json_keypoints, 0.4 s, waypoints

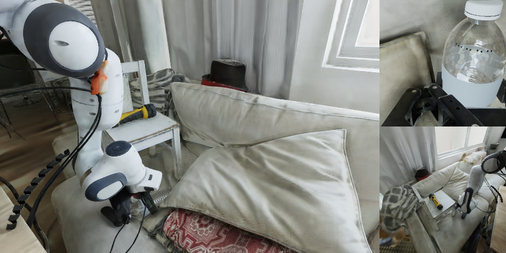R 471 58 37, 22 10 -97, 30 94 16, 65. Camera 160 -439 668, 68 56 -47, 60 -80 -8
{"arm": {"points": [444.9, 46.7, 153.1, 458.1, 18.2, 29.7, 483.7, 98.3, 43.4]}}

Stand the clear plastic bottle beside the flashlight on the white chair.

{"arm": {"points": [426.1, 47.9, 202.3, 444.1, 38.7, 81.9, 458.1, 80.7, 89.1]}}
